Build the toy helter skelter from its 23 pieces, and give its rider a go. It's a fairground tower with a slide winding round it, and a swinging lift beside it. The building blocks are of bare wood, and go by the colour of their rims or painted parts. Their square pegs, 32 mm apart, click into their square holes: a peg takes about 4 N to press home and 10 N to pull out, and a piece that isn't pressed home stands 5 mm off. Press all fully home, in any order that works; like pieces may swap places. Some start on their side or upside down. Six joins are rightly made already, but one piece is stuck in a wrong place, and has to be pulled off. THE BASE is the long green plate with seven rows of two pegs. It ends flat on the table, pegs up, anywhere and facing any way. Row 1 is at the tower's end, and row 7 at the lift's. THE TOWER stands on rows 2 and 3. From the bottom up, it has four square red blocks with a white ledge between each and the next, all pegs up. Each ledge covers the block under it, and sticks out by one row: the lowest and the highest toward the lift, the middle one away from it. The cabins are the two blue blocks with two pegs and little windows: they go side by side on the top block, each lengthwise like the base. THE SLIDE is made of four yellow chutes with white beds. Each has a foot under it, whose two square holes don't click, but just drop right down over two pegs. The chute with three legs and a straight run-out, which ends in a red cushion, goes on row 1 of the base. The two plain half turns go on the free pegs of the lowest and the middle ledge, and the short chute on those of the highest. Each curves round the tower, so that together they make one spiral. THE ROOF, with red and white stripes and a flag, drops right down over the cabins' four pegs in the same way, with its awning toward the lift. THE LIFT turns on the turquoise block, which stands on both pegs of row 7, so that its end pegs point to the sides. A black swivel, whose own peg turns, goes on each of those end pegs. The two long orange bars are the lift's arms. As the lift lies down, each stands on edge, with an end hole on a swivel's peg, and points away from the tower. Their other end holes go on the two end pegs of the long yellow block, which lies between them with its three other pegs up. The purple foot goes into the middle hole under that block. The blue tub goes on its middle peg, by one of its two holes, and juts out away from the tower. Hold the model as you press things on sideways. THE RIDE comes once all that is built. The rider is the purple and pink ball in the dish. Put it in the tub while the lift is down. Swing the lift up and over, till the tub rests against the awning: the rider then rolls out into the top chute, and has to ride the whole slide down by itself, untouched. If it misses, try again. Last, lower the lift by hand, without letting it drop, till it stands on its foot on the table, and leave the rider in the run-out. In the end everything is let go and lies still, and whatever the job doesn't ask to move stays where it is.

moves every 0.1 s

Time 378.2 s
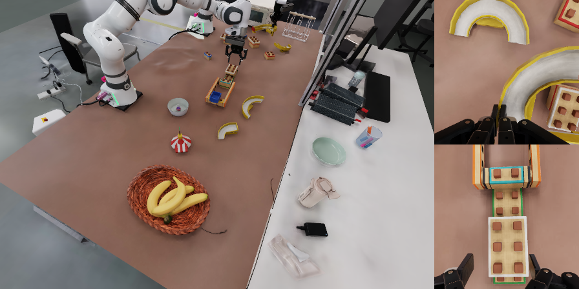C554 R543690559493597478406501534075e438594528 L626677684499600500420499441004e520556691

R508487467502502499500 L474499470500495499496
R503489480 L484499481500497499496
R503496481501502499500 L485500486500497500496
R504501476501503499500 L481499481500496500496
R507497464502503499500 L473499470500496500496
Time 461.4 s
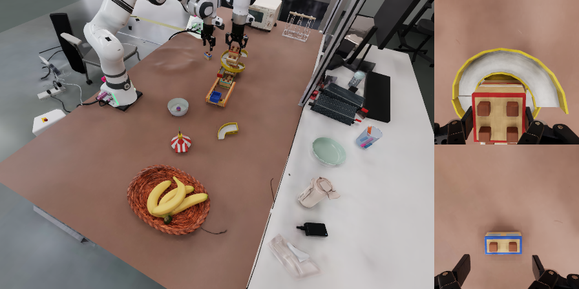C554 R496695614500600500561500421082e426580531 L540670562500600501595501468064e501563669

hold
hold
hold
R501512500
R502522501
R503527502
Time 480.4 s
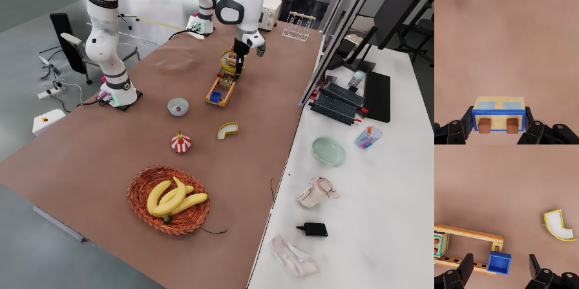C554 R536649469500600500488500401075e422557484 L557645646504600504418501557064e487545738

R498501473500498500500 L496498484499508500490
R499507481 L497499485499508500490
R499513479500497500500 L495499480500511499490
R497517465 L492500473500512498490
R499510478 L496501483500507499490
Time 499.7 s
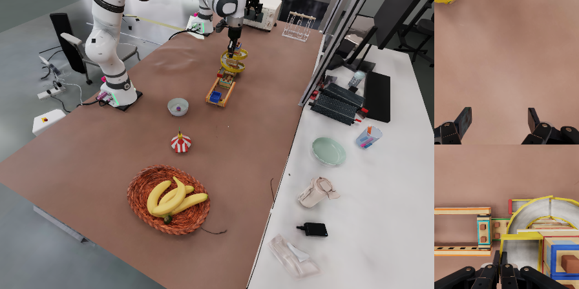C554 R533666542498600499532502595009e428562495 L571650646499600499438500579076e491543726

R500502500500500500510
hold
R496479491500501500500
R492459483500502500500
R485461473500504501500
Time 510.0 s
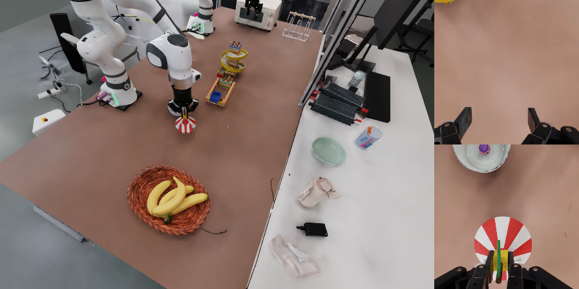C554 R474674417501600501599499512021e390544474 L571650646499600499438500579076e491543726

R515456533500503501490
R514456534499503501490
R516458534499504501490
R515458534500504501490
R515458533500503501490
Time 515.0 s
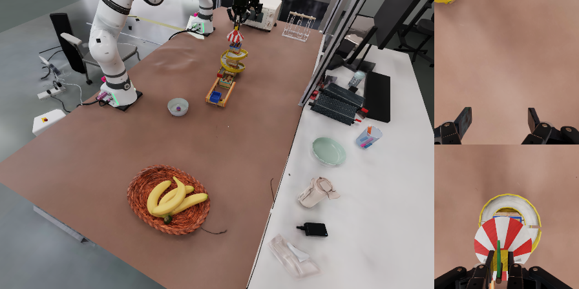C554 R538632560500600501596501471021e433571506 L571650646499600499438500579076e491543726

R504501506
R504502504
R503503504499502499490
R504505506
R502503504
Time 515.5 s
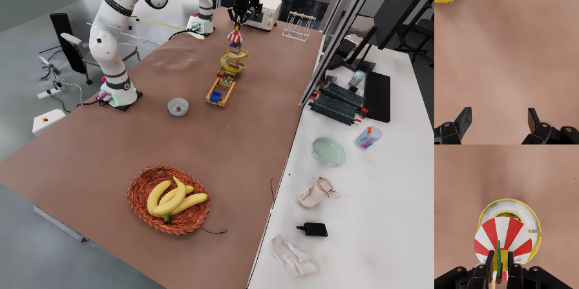C554 R539633563500600501595500469021e435574508 L571650646499600499438500579076e491543726

R502504501
R501506499
R501508500
R501505500
hold
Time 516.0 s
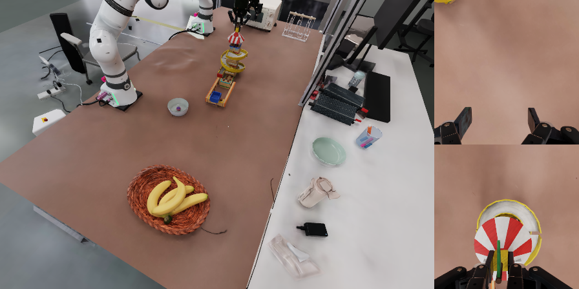C554 R540636563500600500595500469021e436574509 L571650646499600499438500579076e491543726

hold
hold
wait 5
R501502498500498500490
R502503497500496500490
R501504498
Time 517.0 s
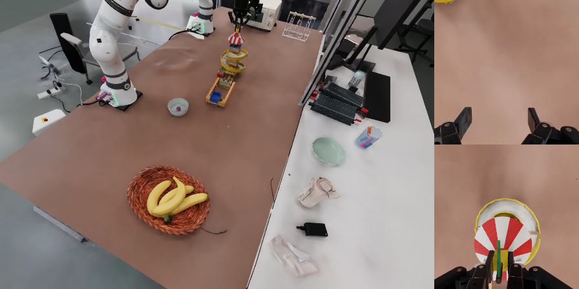C554 R540636562500600500596500471021e436574508 L571650646499600499438500579076e491543726

R501504499
R500504500
R500504500
R500503500
R500503500
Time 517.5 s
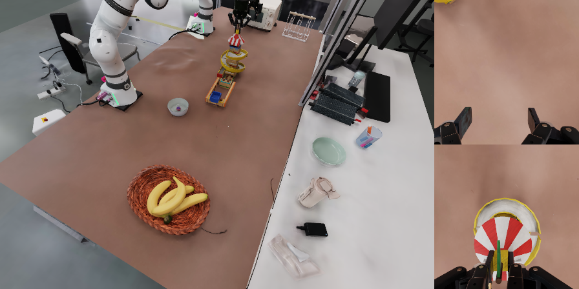C554 R540638562500600500596500472021e436574508 L571650646499600499438500579076e491543726

R500504500
R500505500
R500506500
R500507500
R500508500
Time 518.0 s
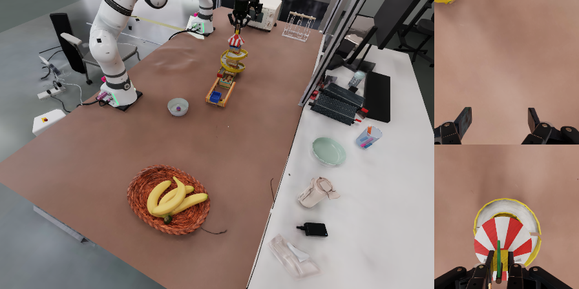C554 R540639562501600500596499472021e435573508 L571650646499600499438500579076e491543726

R500500500
hold
hold
hold
hold
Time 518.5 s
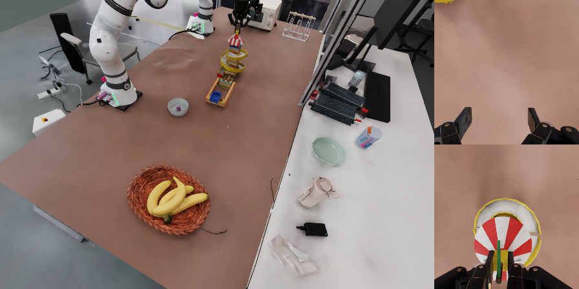C554 R540639562500600500596499472021e435574508 L571650646499600499438500579076e491543726

R500504500500502500490
R500508500500505501490
R500508500500504501490
R501506500
hold
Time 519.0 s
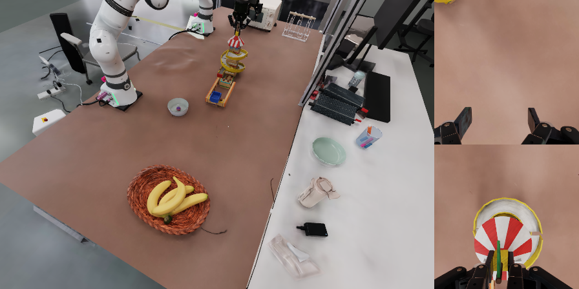C554 R540641562500600500595500467021e436574508 L571650646499600499438500579076e491543726

R500502500
R499503500
R499505500
R499506500
R499506500
R499506500
R500503500
R501500500
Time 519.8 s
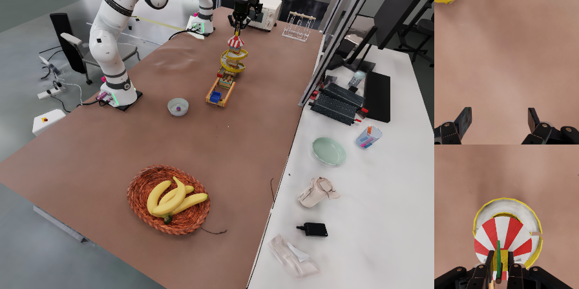C554 R540641562500600500595500467021e436574508 L571650646499600499438500579076e491543726

hold
hold
hold
hold
R500500500500500500523 L508500487500495500460
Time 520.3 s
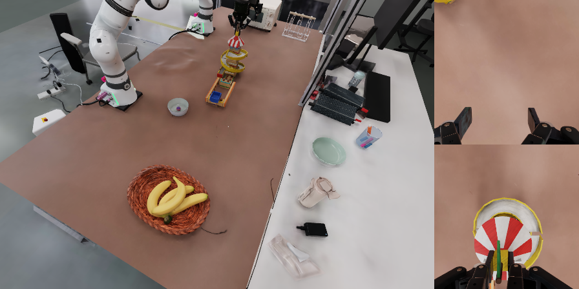C554 R540641562499600500594500467021e436575508 L572650646500600499437500578074e492543725

R500500500500500500523 L516500475500489500460
R500500500500500500523 L521501466500487500460
R500500501500500500515 L518501466501487500460
R499501501500500500506 L517498468500487500460
L516498469500488501460
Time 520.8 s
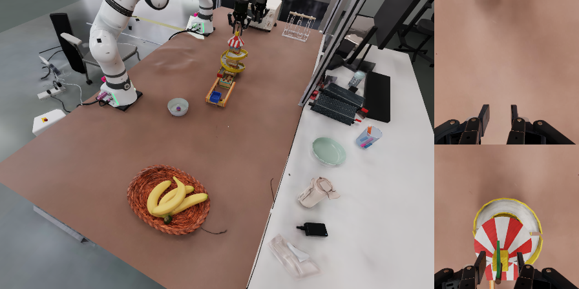C554 R540641562499600500595500467044e436575508 L581650630500600500421500561027e500545711

R499486499 L513500468500488501469
R499470499 L510500467500488501479
R497459498 L507499465500488500489
R498475499 L505499478500493500500
R491490490 L502499477500492500500
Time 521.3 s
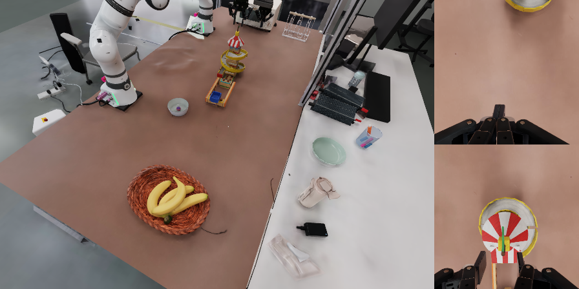C554 R539628561500600500594500467044e435574508 L586650616500600500411500545000e507549699

R484495480500501500500 L500499472500488501500
R477486474501502499500 L500499462500488501500
R474489474501502500500 L499501462500488501500
R475501475500502500500 L497499466500488500500
R476506474500502500500 L495498467500488500500
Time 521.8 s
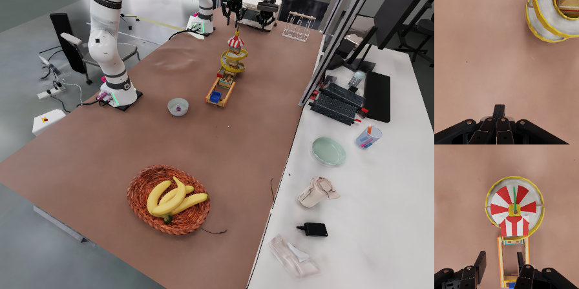C554 R529625548500600500593500464044e422559500 L586650598500600500403500524000e511554689

R484502483 L496499477500492500500
R482500483500502500500 L497500478500492501500
R480502480 L496499474500489501500
R474502472500502500500 L493499464500488500500
R482499482 L495501475500493500500
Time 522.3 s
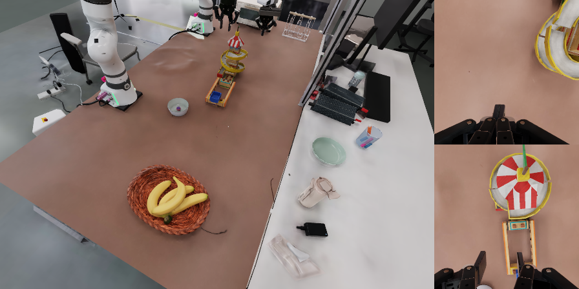C554 R519624537499600500592501460044e409550494 L583650584500600500400500506000e513559680

R484502484500502499500 L495499481500493500500
R481503480 L493498480500489501500
R474501471500502500500 L488499471500488501500
R481499482 L492502479500492500500
R484502485500502500500 L493500485500492500500
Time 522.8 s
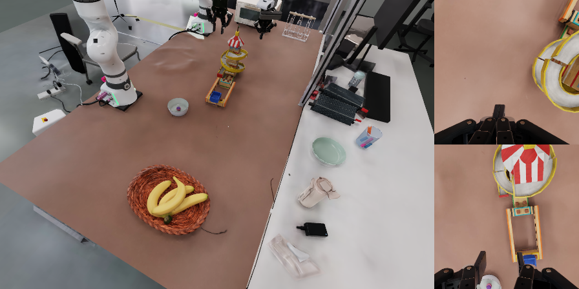C554 R510624527500600500590500457044e398546491 L580651574500600500400500491000e514564673

R481503480 L490498486500489500500
R474500471500502499500 L485499479500488500500
R482499482 L491501485500493500500
R484502485500502500500 L493500489500493501500
R482504480 L491499489500489501500
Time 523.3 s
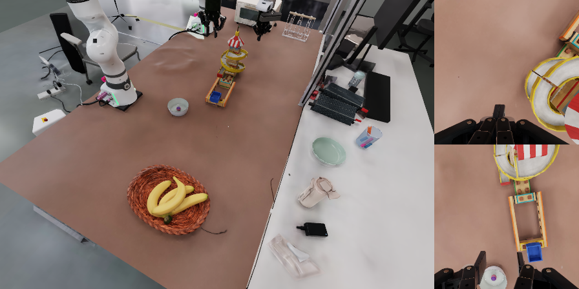C554 R502625517500600500589500454044e388544488 L575651568500600500404500474000e513567670

R474501471500502500500 L486499484500488500500
R481499482 L490500488500493500500
R483501485500501499500 L493500492500492500500
R482503480500502500500 L492499492500489501500
R474501471500503500500 L486500488500488500500
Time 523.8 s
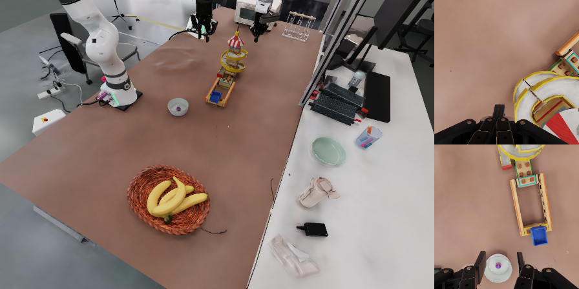C554 R491625503500600501587501450044e375543485 L569650561500600500411500454000e512569666

R482499482 L491501491500493500500
R483502485499501500500 L494501493500493500500
R481503479499502500500 L494500493499489500500
R474501470 L489500490500488500500
R481499481499501499500 L492501493500492500500
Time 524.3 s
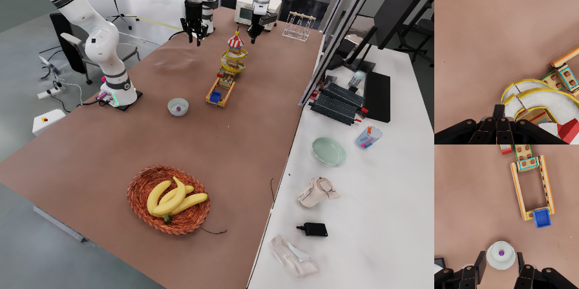C554 R481624492500600501585500447044e363544483 L565651557501600500420501439000e510571664

R483504484499502500500 L495501494500492501500
R481507479 L495502494499489501500
R475507470499502500500 L491501492500488500500
R483503481 L493501494500493500500
R486512487499501500500 L495502494500493500500
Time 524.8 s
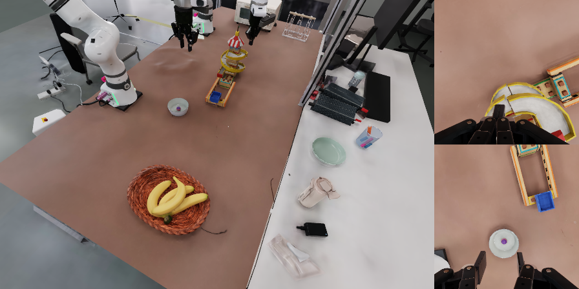C554 R472627483500600501583500444044e353546481 L562652555501600500432500427000e509573662

R486522484499502500500 L496503495500489500500
R481527477499503500500 L493504493500488500500
R488516486 L494502495500493500500
R493518492499501500500 L499502498499492500500
R495527493499502500500 L500504499499489501500
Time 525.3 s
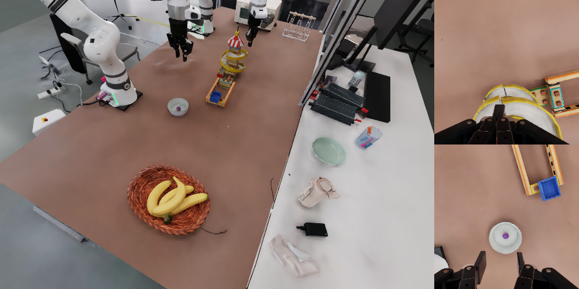C554 R466637476499600501581501441044e350547481 L561653553501600500446500416000e508574661

R492539489 L498507498500488501500
R495525493499501499500 L498505498500493500500
R496522495499502499500 L499504498500492500500
R496526494 L499504499499488500500
R494537492499502500500 L500507500500488500500
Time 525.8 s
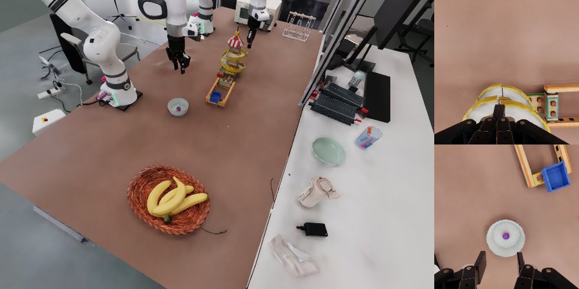C554 R463650473500600501579500438044e350547481 L560656553500600500462501408000e508574660

R495538492499503500500 L499505499500494500500
R495534493499503500500
R496526494 L500498499
R496527494499503500500
R496530493499504500500
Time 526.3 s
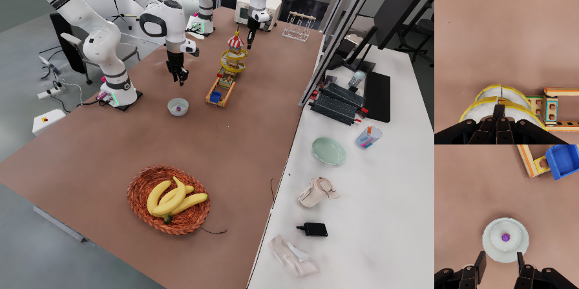C554 R461668470500600501574501433044e358545481 L560657553500600501467501406000e508575660

R495534493499503500500
R496530494499503499500
R496527494499505499500
R495528494499505500500
R496526495500504500500
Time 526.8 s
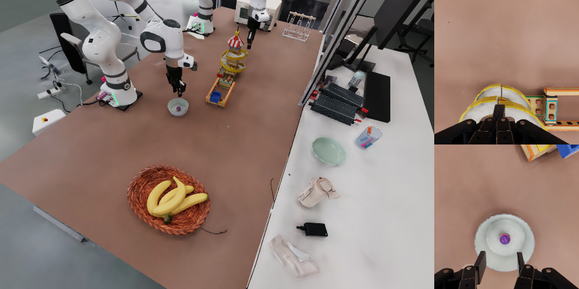C554 R458684467500600500569500427044e368543481 L560657553500600500467501406000e508575660

R499515497
R499511498500503500500
R498511499499503500500
R498513499499503500500
R498511499499502500500
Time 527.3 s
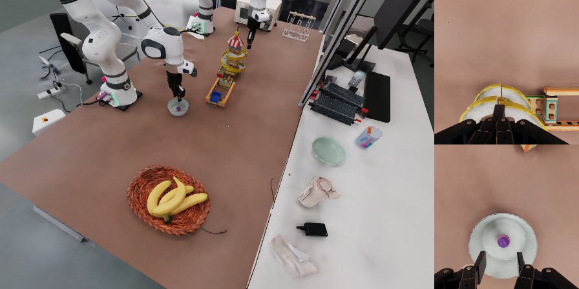C554 R458690466500600500564500423044e376543480 L560657553500600500467501406000e508575660

R499508499500502500500
R499508499500502500500
R499508499500502500500
R499508499499502500500
R499505499
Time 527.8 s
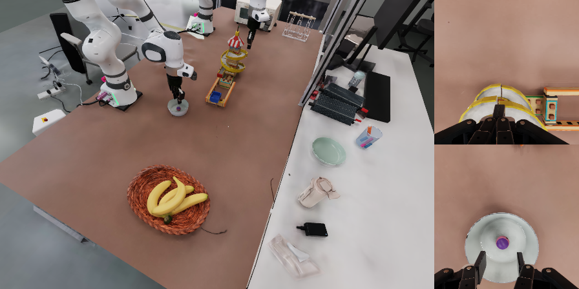C554 R458693466500600500561500421044e380543480 L560657553500600500467501406000e507575660

R499503500
hold
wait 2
L499503499
L498506499
L498507498
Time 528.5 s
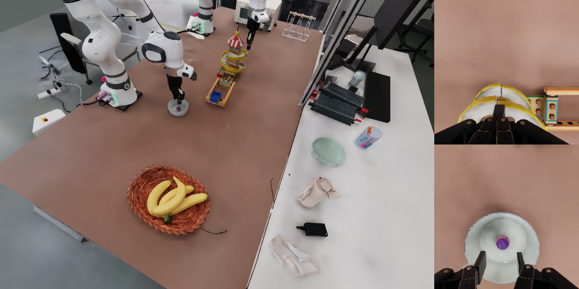C554 R458694466500600500561500421044e380543480 L559658552500600501467501406000e507575659

L499506498
L499506499
L498506499
L498507498
L498506498
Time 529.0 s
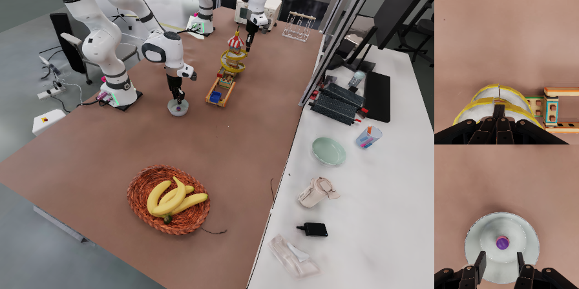C554 R458694466500600500561500421044e380543480 L559661552500600501466501406000e507576659

L499506499
L499505499
L499504499
L499505499
L499505500
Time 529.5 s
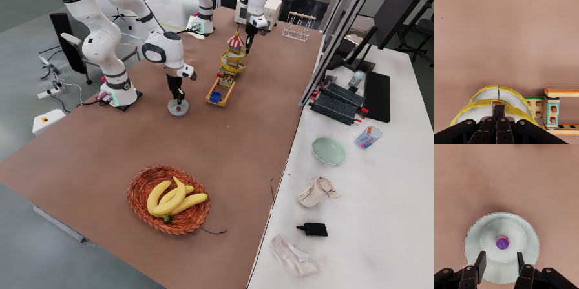C554 R458694466500600500561500421044e380543480 L559663552500600501467501406000e507576658

L500505500
L500504500
L499505499
L499505499
L499503499
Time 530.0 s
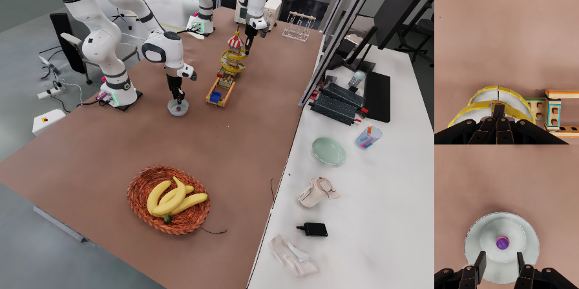C554 R458694466500600500561500421044e380543480 L558666552500600501467501406000e507577658

hold
hold
hold
hold
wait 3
R500512501
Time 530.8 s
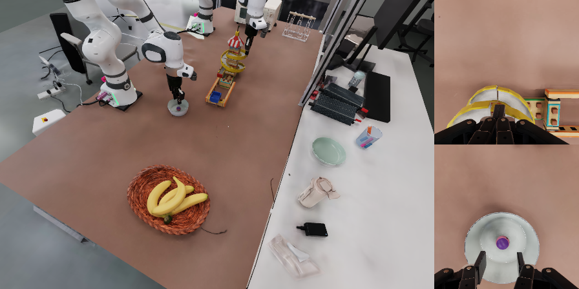C554 R458694466500600500561500421044e380543480 L558666551500600500467500406000e507577658

R501522501
R502527502
R503515502
R502509501
R501509500
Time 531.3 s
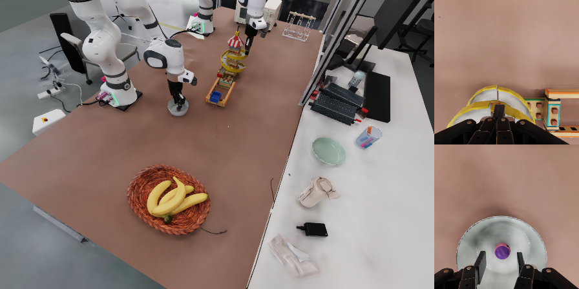C554 R458703466500600499561499421044e392544480 L558666551500600500467501406000e507577658

R500513500
R501511500
R502508500
R502508500
R501509500
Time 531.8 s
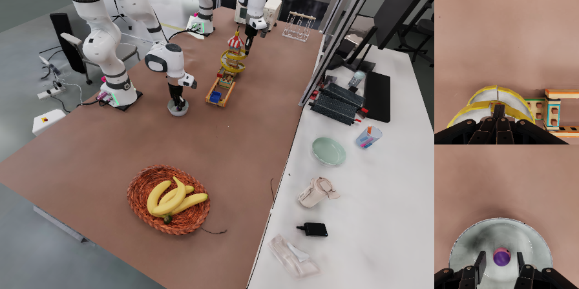C554 R458707466500600499561500421044e398546480 L558666551500600500467501406000e507577658

R501508500
R501505500
R501503501
R501501500
hold
hold
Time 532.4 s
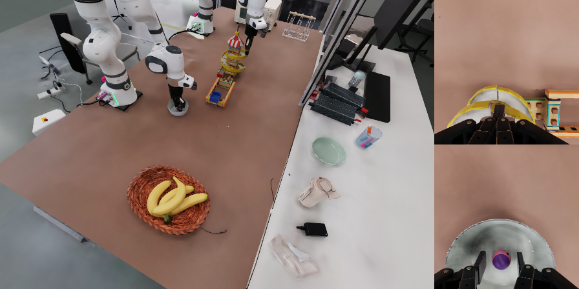C554 R458709466500600499561500421044e401547480 L558666551500600500467501406000e507577658

R501501500501500500460
R501500500501500500460
R501500501500500500460
R500500501500500500469
R499500500500500500476
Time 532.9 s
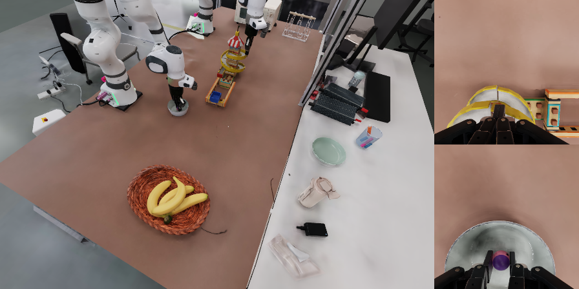C554 R458709466500600500561500421025e400546480 L558666551500600500467501406000e507576658

R499500499500500500476
R499500499500500500476
hold
R501476500 L512486509
R502453500 L523471518
R511448503500498500490 L525471528
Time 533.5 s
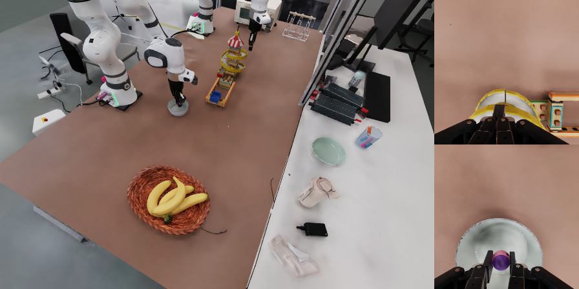C554 R459697466501600500561500421025e389544480 L565658556500600500467500406000e508573661

R517464505500496501490 L518484529
R524479505500496501490 L513497527
R517485504 L510498517
R519485505500496500490 L510493518
R526488507500494500490 L510494519
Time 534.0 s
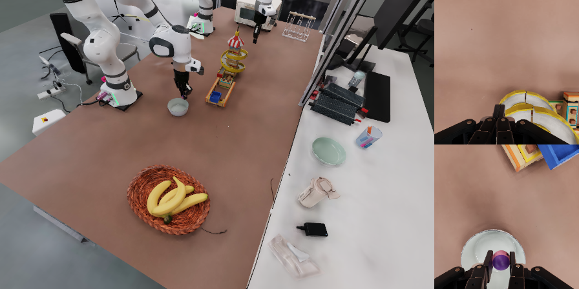C554 R469687468501600500567499426025e382543480 L571654568500600501467501406000e509566669

R536485509500493501490 L513494525
R522491505501496501490 L509496516
R521495505500496500490 L508496514
R527497506500493500490 L510496517
R533497508500494500490 L512495520
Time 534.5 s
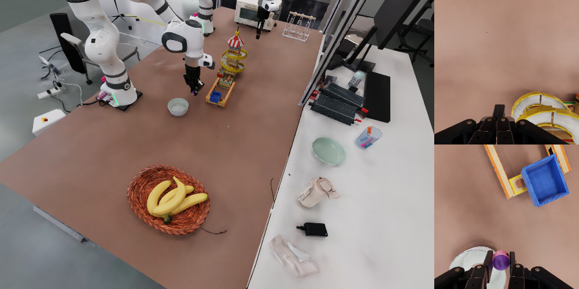C554 R483683471500600500575500434025e390544481 L576651578500600501467501406000e509561674

R532499507501493501490 L511493521
R532499507500491500490 L511495520
R523498506500495500490 L508497514
R522500507500494500490 L508496514
R523499506501491500490 L508496514
